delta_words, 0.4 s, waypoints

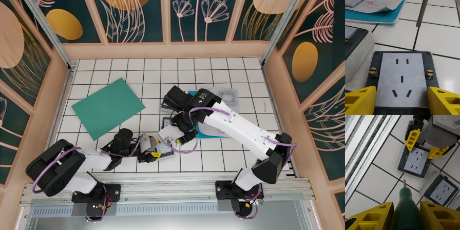R 15 713 301, -29 95 -7, -59 -12 80, 26. L -72 885 319, 87 45 22, 25 0 -97, 50. Camera 933, 0 87 49, 100 0 0

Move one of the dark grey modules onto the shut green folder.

R right 82 down 5 near 1 tipaway 4 cw 10 tipright 5 close 26 L left 13 down 24 near 12 tipnear 5 ccw 1 tipleft 5 close 6
